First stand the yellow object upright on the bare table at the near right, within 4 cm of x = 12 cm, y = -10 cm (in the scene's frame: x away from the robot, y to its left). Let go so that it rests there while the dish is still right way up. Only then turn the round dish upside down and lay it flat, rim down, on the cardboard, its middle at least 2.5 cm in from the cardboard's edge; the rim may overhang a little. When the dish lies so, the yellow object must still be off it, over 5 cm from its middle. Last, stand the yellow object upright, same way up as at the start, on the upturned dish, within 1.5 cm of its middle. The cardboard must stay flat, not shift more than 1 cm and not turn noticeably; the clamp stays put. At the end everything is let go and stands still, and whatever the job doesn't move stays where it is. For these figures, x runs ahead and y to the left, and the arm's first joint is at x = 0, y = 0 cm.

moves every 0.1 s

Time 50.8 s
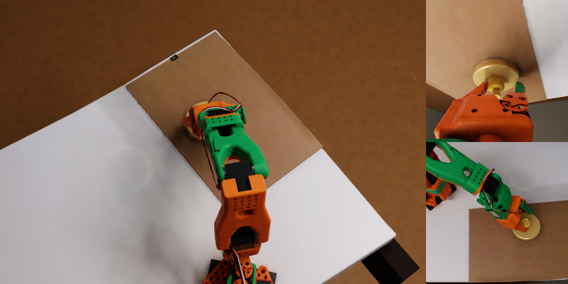C563 R499710369491587549598499519043

R503486501
R504478491504501501500
R505469481508501502500
R505481478506500501500
R504491483505500501500
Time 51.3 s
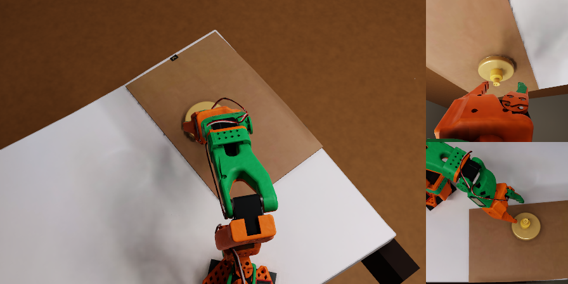C563 R501701362490583554598499519045

R504495486504501501500
R503495490504501501500
R502496492503500501500
R502496494
R501496494503500501500
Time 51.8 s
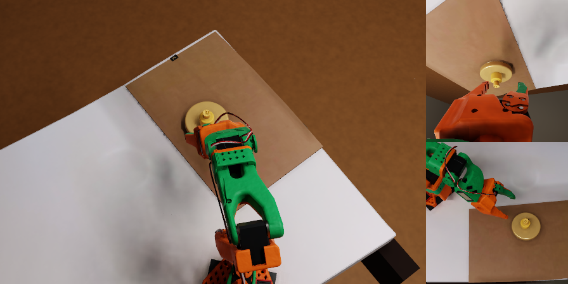C563 R501699357489581558598499519045

R501496494504500501500
R502496493
R502496496
R501498499
hold
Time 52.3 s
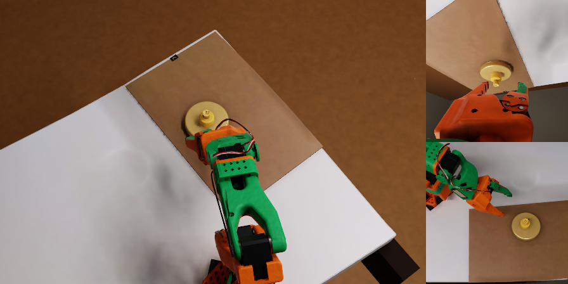C563 R502698355488579560598499520045

hold
hold
R501498500
hold
hold
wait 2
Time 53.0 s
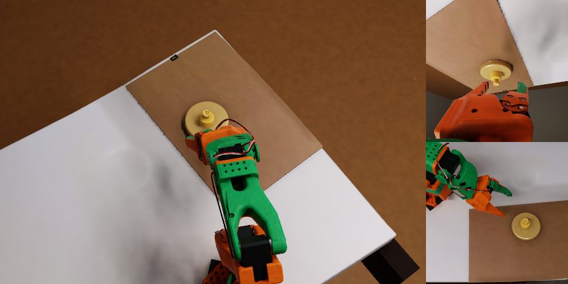C563 R502698355488578561598499520045

hold
hold
hold
hold
hold
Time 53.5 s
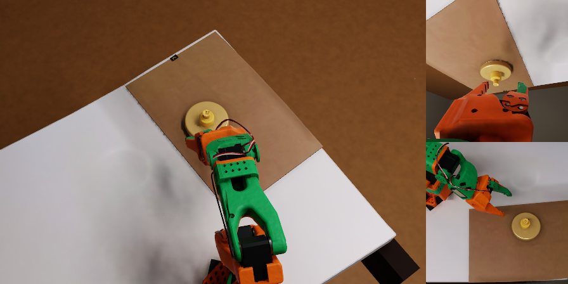C563 R502698355488578561598499520045

hold
hold
hold
hold
hold
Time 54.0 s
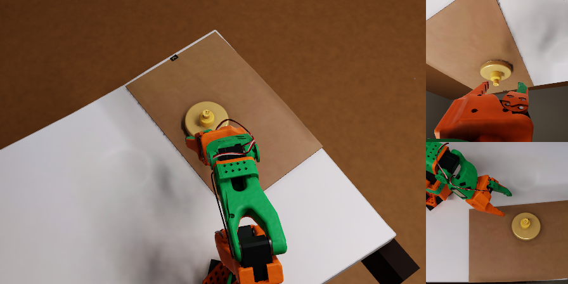C563 R502698355488578561598499520045

done
